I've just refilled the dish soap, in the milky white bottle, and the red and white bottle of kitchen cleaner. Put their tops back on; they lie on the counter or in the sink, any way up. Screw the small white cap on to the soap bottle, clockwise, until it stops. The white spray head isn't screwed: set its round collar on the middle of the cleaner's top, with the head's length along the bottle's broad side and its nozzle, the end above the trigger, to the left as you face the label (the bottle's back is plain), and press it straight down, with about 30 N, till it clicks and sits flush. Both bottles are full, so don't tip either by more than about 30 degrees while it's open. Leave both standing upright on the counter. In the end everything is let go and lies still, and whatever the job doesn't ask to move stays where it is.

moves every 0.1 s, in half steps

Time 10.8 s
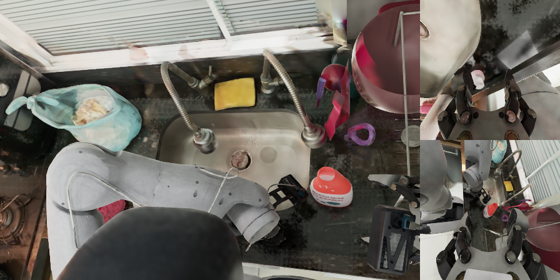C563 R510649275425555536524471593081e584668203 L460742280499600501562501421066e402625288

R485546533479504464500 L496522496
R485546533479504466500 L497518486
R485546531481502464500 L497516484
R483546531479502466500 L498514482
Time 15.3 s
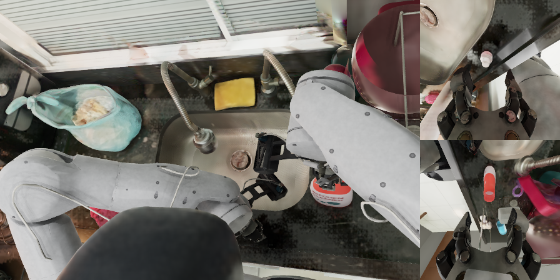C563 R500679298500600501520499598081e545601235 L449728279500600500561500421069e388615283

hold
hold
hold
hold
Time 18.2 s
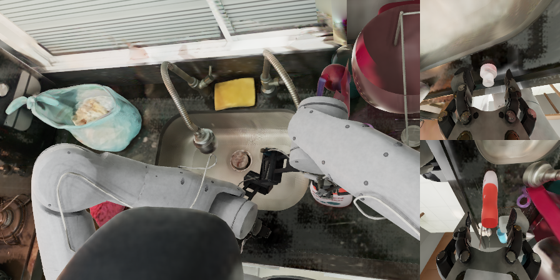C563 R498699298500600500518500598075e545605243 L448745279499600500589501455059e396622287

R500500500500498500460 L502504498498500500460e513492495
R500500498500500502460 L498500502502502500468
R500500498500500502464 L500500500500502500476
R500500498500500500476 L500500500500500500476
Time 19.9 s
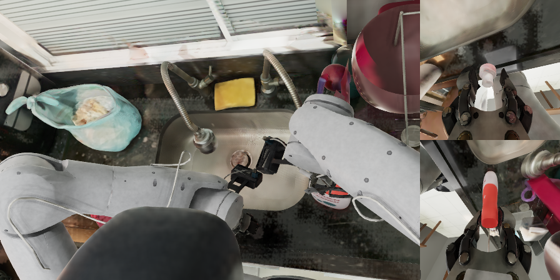C563 R498696297499600500543501590033e543603241 L444728280499600499591500458045e388608277

R506496503500564498490 L465436513502492500490
R504496502500564498490 L465436509502490500490
R504496504500564498490 L467436509502490500490
R490496495500546498490e496498500 L467436509502492500490
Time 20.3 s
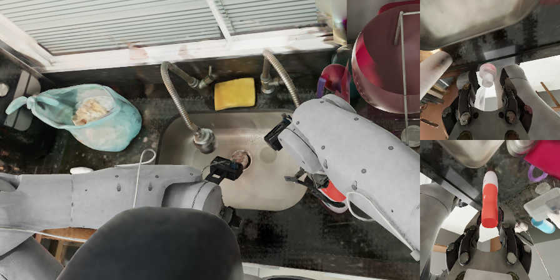C563 R498696297500600500579500561033e540600240 L437715281499600499593501463045e379600267

R477496488502530498490e496498500 L465434511502492498490e460466436
R466496479500524502490 L467436509502490498490e462468434
R468498481500522500490 L465436511502490500490
R467496483502522500490 L465436509502492500490
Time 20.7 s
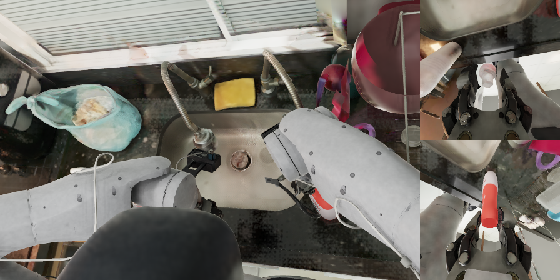C563 R492696293500600499589500545033e538600240 L430702282499600499595501468045e371595255

R468496481502524500490 L467436511502490500490
R468496481502524500490 L469434511502490498490
R467496483502524500490 L469434511502490498490
R469496483500524500490 L469436511502490498490e477492444
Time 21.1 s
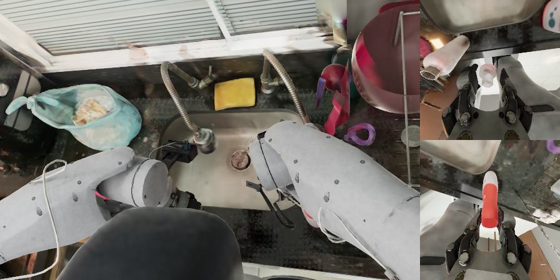C563 R486696289500600499596500527033e535598239 L423688283499600499597501475045e363594244

R468496481500524500490 L465438511502490498490e479494444
R464496481502526500490 L459438512502490500490
R469496483502522500490 L467448511502492498490
R466496481502526498490 L459464512502490498490
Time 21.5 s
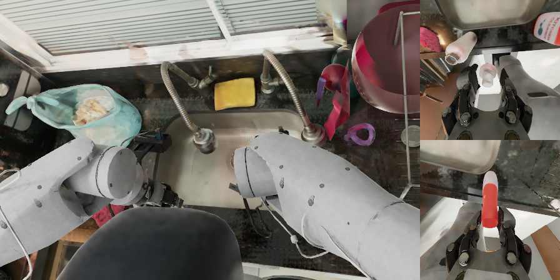C563 R479696284500600499600500507033e531597238 L416677285499600500598501481045e359593235

R458498476502534498490 L443474513500488500490
R454498472500532500490 L436496514500486498490
R460498474500530500490e437474464 L439514512500486498490
R471496483502520500490e430472453 L455518506498492500490e486508483
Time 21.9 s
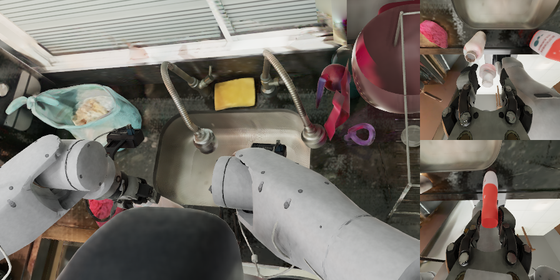C563 R470696278499600498599501484033e523594236 L404677288499600500599501489045e353596231

R496496502505508494490 L465518505500494500490e493504485
R503498506 L465518505500492500490
R500498504e468490475 L470518503500494498490
R498496502e463488468 L476516504
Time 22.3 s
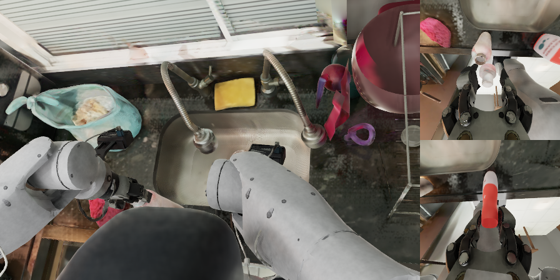C563 R470696278500600499598500482033e516592231 L397680289499600500600501493045e351597229

R502496504 L482512502500496500490
R502496504 L486510503e505496494
R498498502e476494480 L490506501e509494493
R498504500e466494477 L494504497
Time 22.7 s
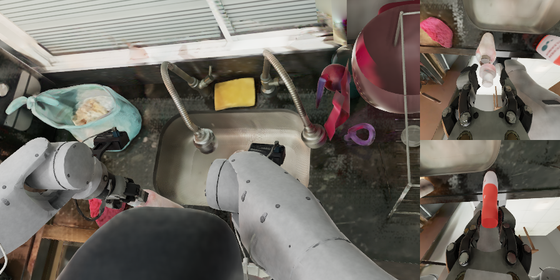C563 R470696279500600500598500482033e513591229 L394682290499600500600501494045e351597228

R502508500
R502510500
R502512500
R500514498
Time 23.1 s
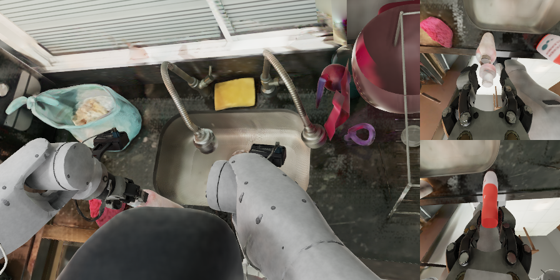C563 R470698279501600500598499482033e511591228 L394682290499600500600501494045e351597227

R500508498e479498490 Le510492497
Re481498488 Le510492497
R500502500500500500540
R500502500500500502540
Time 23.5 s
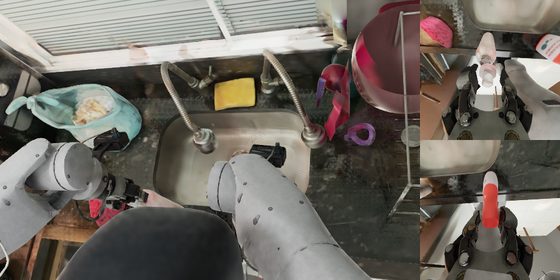C563 R470698279500600500598500482051e509591228 L394682289499600500600501495045e352597227

R500502498500500502539
R502502498500500500519
R500502498500500500507
R500500498
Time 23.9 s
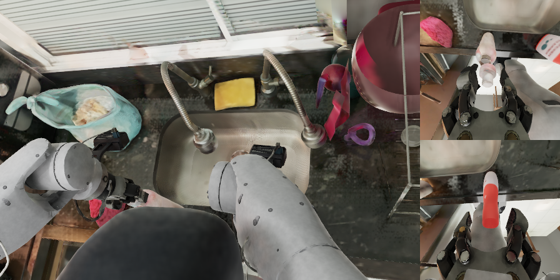C563 R470699279500600500598500482080e509591227 L394682289499600500600501495045e352597227

hold
hold
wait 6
R500470502500500500520 L498504502500502500490
R500440504502498500520 L496510504500504500490
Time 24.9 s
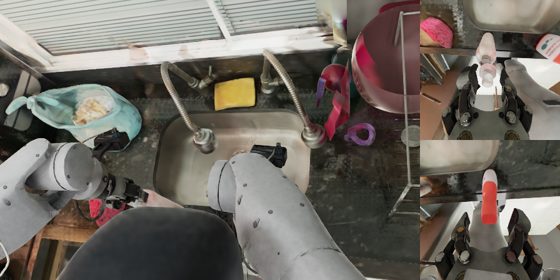C563 R470695278501600499598499482093e510590226 L394682290499600500600501493045e352597227

R497430512504496502512 L494512503498504500490
R494442524512486505500 L494516503498506500490
R493452537520478506500e516496477 L491518505500508500490
R492456541522472506500e520498482 L494520501
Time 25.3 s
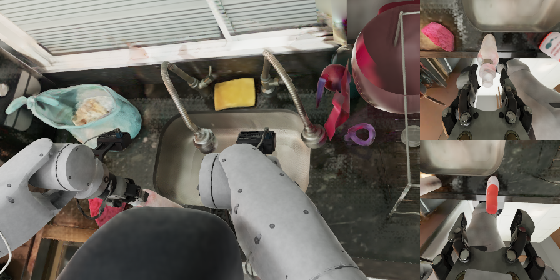C563 R469684284497600508600503495099e514589221 L393685291499600500599501489045e351597228

R494460544522470506500 L498520500
R492462543521470508500 L500518498
R492464541521470510500 L500518498
R490468541521472510500 L500518500
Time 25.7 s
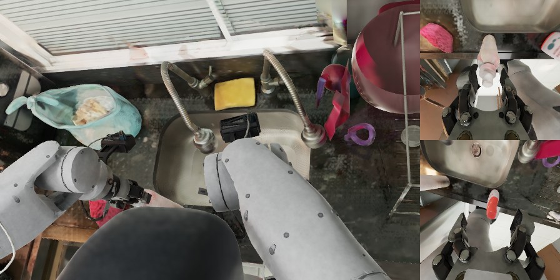C563 R468677292488597522598508518099e520589219 L393689291499600500599501489045e351598230

R488472539521474510500 L498516500
R483478533523474512511 L498512500
R479486528523474512511 L500510500
R476492520523474514507 L500508500
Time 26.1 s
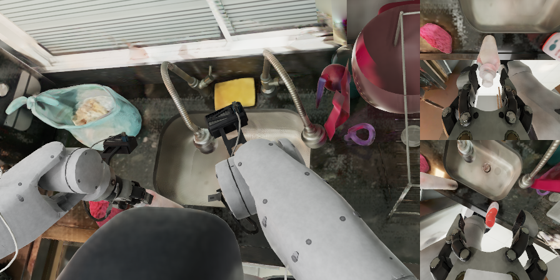C563 R464673299475591534591511539109e526590219 L393691291499600500599501489045e350598231

R472498518523476516500 L500508500
R469504511523476516500 L498506498498516500490
R465510507523476516500 L498504496498532500490
R462516500520478518500e536514521 L498504496498538500490
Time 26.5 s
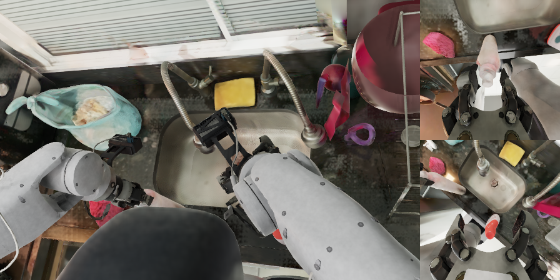C563 R458673302458580544582512557109e532592220 L393691291500600500596500473045e350599231

R460520498520478520500e533514529 L500504496498538500490
R456522496520478522500 L498504496498538500490
R458524496520480520500 L498504496500538500490
R462526496518480518500 L498502496500534500490
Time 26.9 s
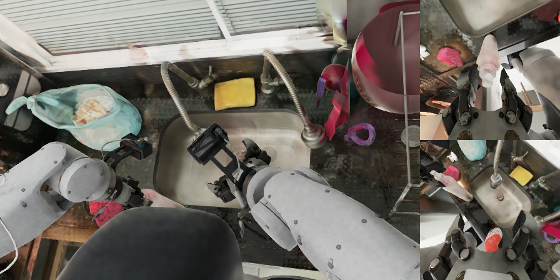C563 R449676302440564548569512571109e536594226 L392691291500600501585500447045e347601232

R468522495515482515500 L498502496498528502490
R476520498511488513500 L498504496498524502490
R480516498509490511500 L498504498498520500490
R482514498507490509500 L498504498498514500490e506496499
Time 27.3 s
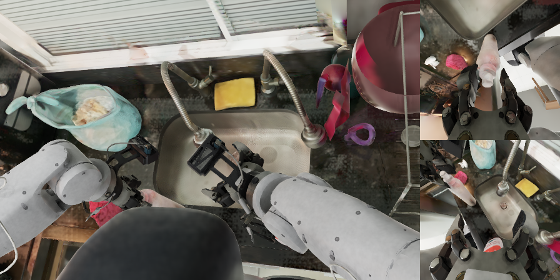C563 R444679302430554547561511578109e536596232 L392691290500600500575500433045e346602232

R486510499507492507500 L498504498500512500490e510492497
R488510499506494505500 L496502498500510502490
R488510499506494505500 L496502498498510502490
R488508499505494507500 L496504498498510502490
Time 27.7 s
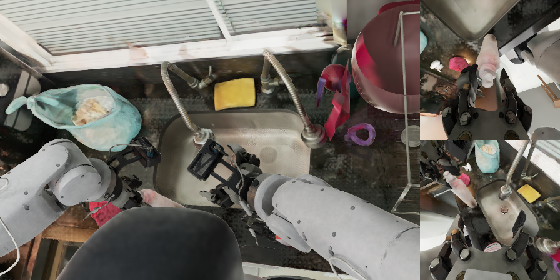C563 R441680302426549546557510582109e536597236 L392691290500600500569500428045e347601232

R490508499504496504500 L498504498500508500490
R494506499 L498504498500520500490
Re505506509 L496502496498534502490e498502502
Re507506507 L496502496498538502490e498502502
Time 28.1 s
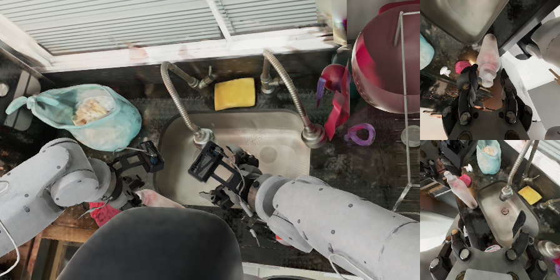C563 R440681302425547546556509582109e536598238 L392691290500600500554500416045e346602232

L496504500500538502490
L498504500500522500490
hold
hold
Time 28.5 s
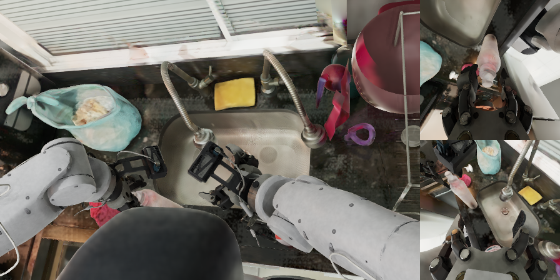C563 R440681301424547545556510583109e536599238 L392691290500600501543501410045e345602232

hold
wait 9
L498484500500488500490
L496464500500478500490
L491450513502472502490
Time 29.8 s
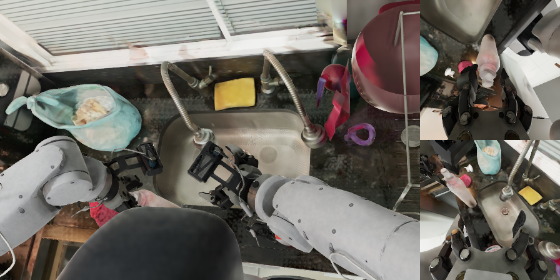C563 R440681301424547545556509583109e536599239 L392687290500600499552499415045e347601230

L490448521502466502490e538468477
L487450527502464500490e544466482
L483452531502464502490
R471500505504498504500 L483462531502468502490
